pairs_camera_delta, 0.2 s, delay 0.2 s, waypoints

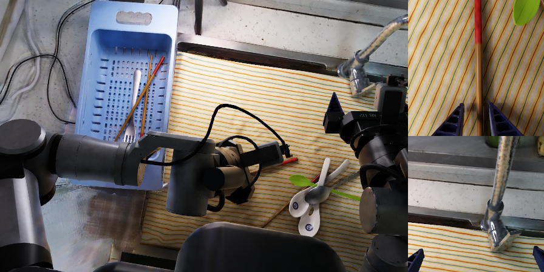R 293 -73 934, 0 -69 72, 100 1 1, 103. L 91 74 1050, 44 4 90, 29 94 -19, 26. Camera 1056, 0 -20 -98

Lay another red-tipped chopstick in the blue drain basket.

L: position x=+1 y=+1 z=+0 rotation rx=-0.2 ry=+0.2 rz=-0.3 grip=-26
